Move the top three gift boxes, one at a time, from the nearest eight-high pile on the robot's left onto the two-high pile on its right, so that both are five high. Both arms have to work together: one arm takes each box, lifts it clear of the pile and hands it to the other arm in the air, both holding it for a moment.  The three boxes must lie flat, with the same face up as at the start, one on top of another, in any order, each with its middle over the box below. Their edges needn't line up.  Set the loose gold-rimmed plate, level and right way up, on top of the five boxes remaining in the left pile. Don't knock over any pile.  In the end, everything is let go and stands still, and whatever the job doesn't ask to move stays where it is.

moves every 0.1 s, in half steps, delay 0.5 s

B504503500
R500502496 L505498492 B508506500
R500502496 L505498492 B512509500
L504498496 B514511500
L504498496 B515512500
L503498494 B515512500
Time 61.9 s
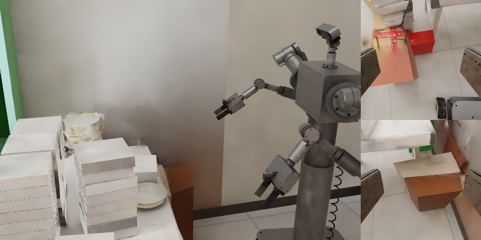C520 R551697809420560495494500600078e699677818 L575701583444582490488504599078e690692591 E500532

B515512500
B515512500
B515511500
B515511500
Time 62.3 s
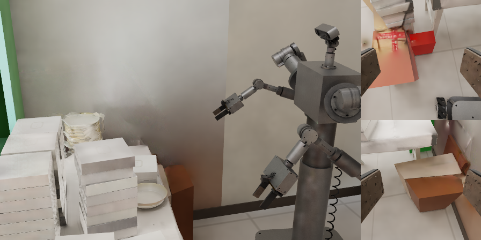C520 R548697807420560495494500600078e697677816 L572701580444582490488504599078e688692589 E500532

B515511500
B515512500
B515512500
B515512500
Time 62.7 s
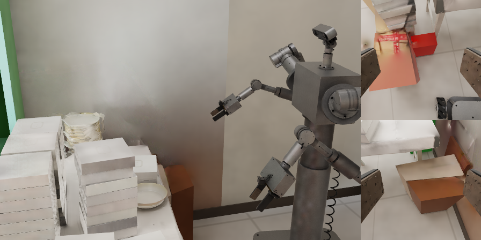C520 R545697804420560495494500600078e693677813 L568701577444582490488504599078e684692585 E500532

B515512500
B514512500
B514512500
B514511500
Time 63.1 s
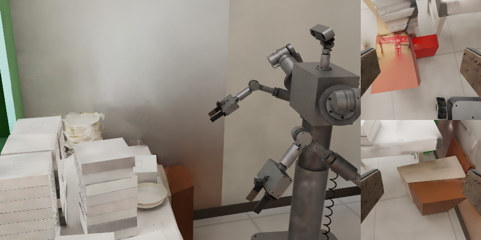C520 R541697800420560495494500600078e690677810 L565701573444582490488504599078e680692582 E500532

B515511500
B515511500
B515512500
B515512500
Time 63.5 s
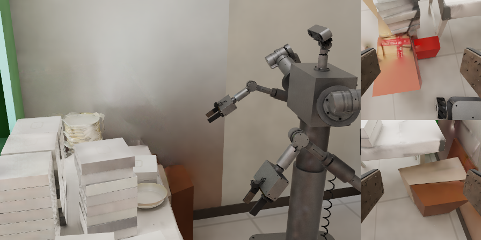C520 R537697796420560495494500600078e686677806 L561701570444582490488504599078e676692578 E500532

B515512500
B515512500
B515511500
B515511500
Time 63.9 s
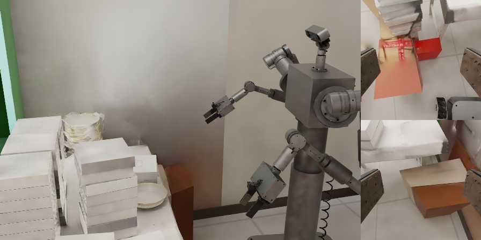C520 R534697794420560495494500600078e682677803 L558701567444582490488504599078e673692575 E500532

B515511500
B515512500
B515512500
B515512500
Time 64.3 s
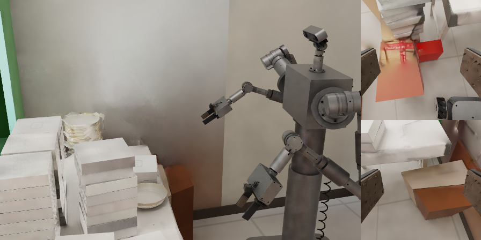C520 R530697790420560495494500600078e679677800 L554701563444582490488504599078e669692572 E500532

B515512500
B515512500
B515512500
B515511500
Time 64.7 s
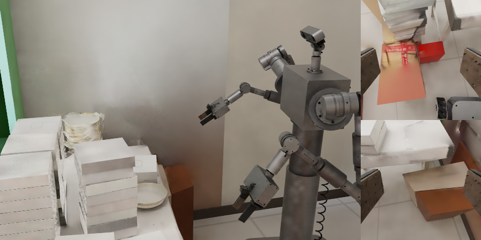C520 R527697787420560495494500600078e675677796 L550701560444582490488504599078e666692569 E500532

B514511500
B514511500
B514512500
B515512500
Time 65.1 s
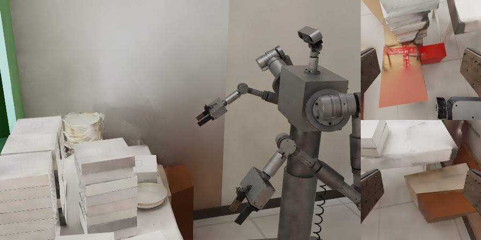C520 R523697783420560495494500600078e672677793 L547701557444582490488504599078e662692565 E500532

B515512500
B515512500
B515512500
B515511500
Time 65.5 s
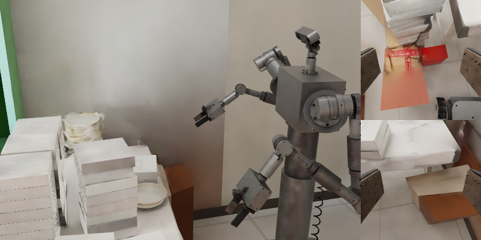C520 R520697780420560495494500600078e668677790 L543701553444582490488504599078e659692562 E500532

B515511500
B515511500
B515512500
B515512500
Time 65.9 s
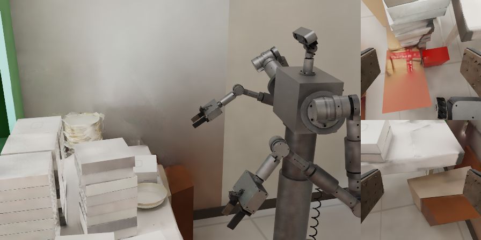C520 R516697777420560495494500600078e664677786 L540701550444582490488504599078e655692558 E500532

B515512500
B515512500
B515512500
B515511500
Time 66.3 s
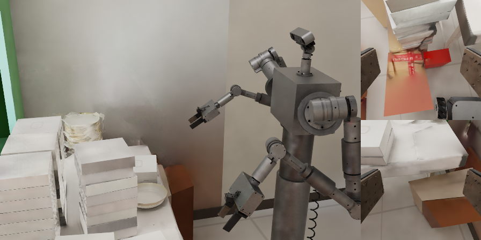C520 R512697774420560495494500600078e661677783 L536701547444582490488504599078e651692555 E500532

B515511500
B515511500
B515512500
B515512500
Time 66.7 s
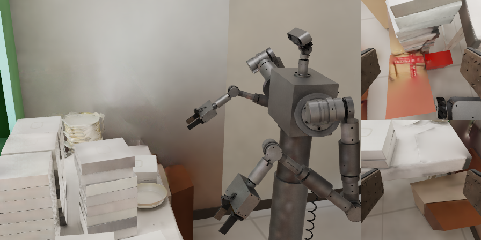C520 R509697770420560495494500600078e657677780 L532701543444582490488504599078e648692552 E500532

B515512500
B514512500
B514512500
B514511500
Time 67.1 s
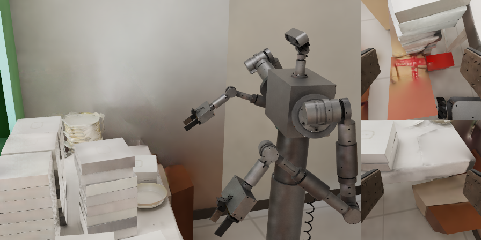C520 R505697767420560495494500600078e653677776 L529701540444582490488504599078e644692548 E500532

B515511500
B515511500
B515512500
B515512500
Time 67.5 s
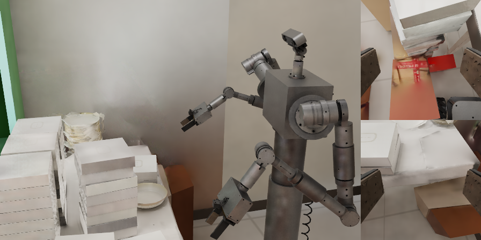C520 R501697763420560495494500600078e649677772 L525701536444582490488504599078e640692545 E500532

B515512500
B515512500
B515512500
B515512500
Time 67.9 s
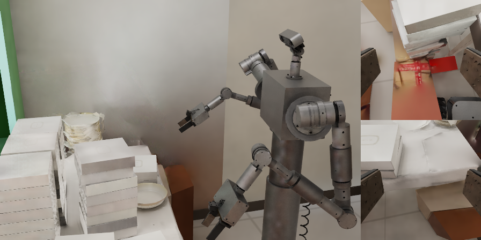C520 R498697760420560495494500600078e646677770 L521701533444582490488504599078e637692542 E500532

B515512500
B515512500
B515512500
B516512501
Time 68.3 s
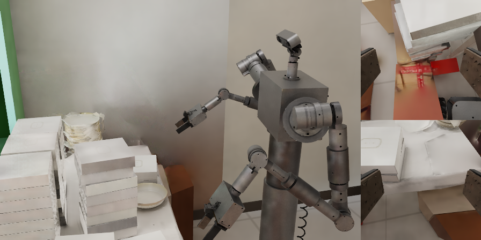C520 R494697757420560495494500600078e643677766 L518701530444582490488504599078e633692538 E500532

B517513502
B519515504
B519515503
B518515501
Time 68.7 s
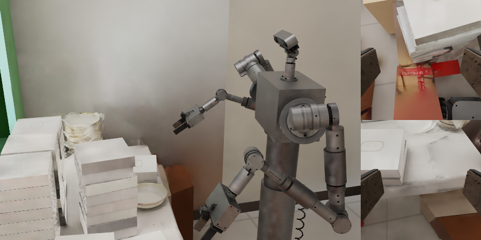C520 R491697754420560495494500600078e639677763 L514701527444582490488504599078e630692535 E500532

B518515501
B518515502
B518515502
B518514501
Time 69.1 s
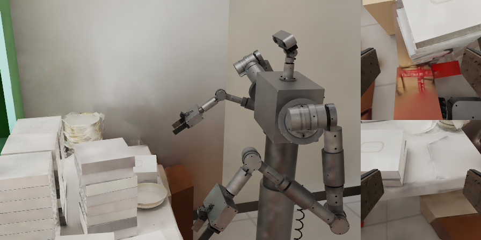C520 R489697753420560495494500600078e638677761 L512701526444582490489504599078e627692534 E500532

B517514501
B516513500
B517513498
B516512498
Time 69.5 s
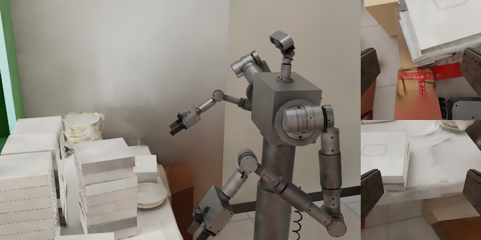C520 R486697749420560495494500600078e635677758 L509701522444582490488504599078e624692531 E500532

B515512499
B513510499
B508507498
B505503497
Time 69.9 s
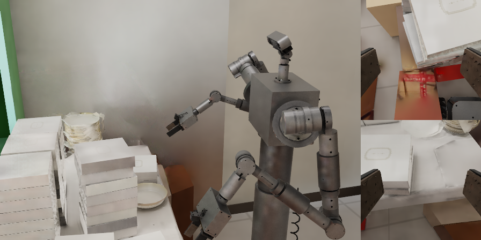C520 R483697746420560495493500600078e631677756 L507701519444582490488504599078e622692528 E500532

hold
hold
B495495501
B493493502
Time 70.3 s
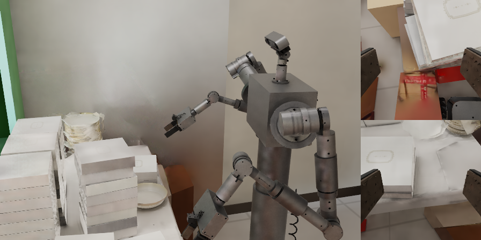C520 R480697743420560495493500600078e628677753 L504701516444582490488504599078e619692525 E500532

B493493502
B494495501
hold
hold
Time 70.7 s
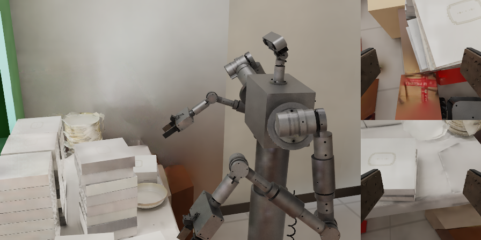C520 R478697741420560495494500600078e627677751 L501701514444582490488504599078e617692523 E500532

hold
hold
B500494500
B500490500
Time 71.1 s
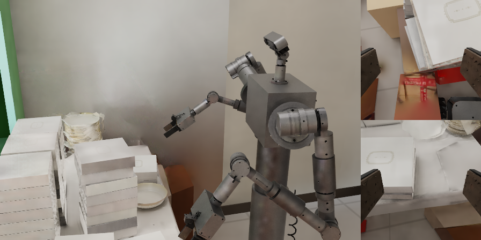C520 R480697743420560495494500600078e628677752 L502701516444582490488504599078e618692524 E500532

B500486500
B500484500
B500484500
B500488501
B500492500
hold
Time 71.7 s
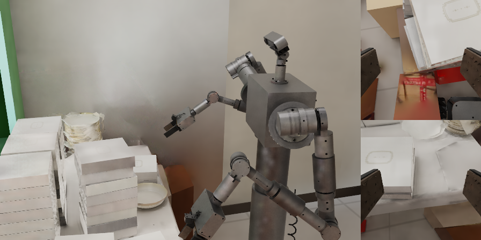C520 R480697744420560495494500600078e628677753 L502701517444582490488504599078e618692525 E500532

hold
hold
hold
L496500500e500500500
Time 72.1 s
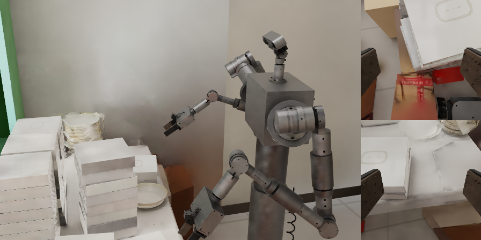C520 R479697748420560495494500600078e628677757 L502701521444582490488504599078e617692529 E500532

L484496500496504504500e497500494
L466490501493508509500e495498487
L450484501491512513500e492498479
L436478502486516517500e487498473
L425474505482518520500e485496468
L415468510480522524500e482494462
L410462516477526526500e478492458
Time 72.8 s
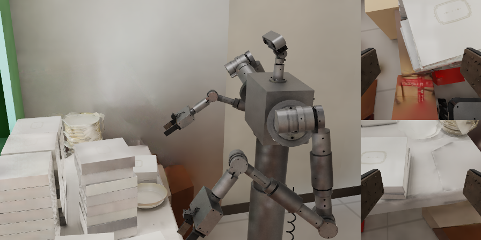C520 R479697749420560495494500600078e628677758 L500700521443581490490505599078e617692528 E500532

L406454521473528530500e474492455
L403450529471530531500e470490453
L406448537471532531500e467486451
L411446544469534533500e465484448
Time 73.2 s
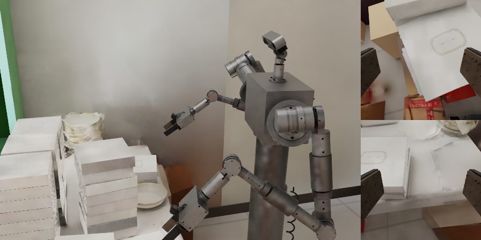C520 R479697749420560495494500600078e628677758 L485696522431571489501516599078e613691522 E500532

L417444550467536535500e465480446
L424446557467536535500e461476446
L438450564467536533500e461474448
L447452567467538533500e461472448
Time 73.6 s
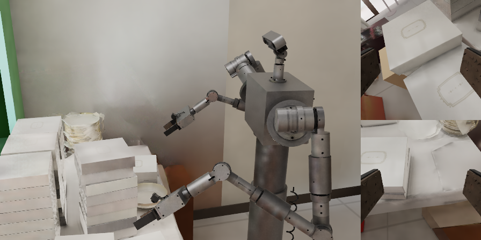C520 R479697749420560495494500600078e627677758 L465686528415552494516537591078e608689513 E500532

L457458568467540533500e463470450
L471464568467538533500e464468452
L482472567467538531500e464464452
L494480562469538529500e468464457
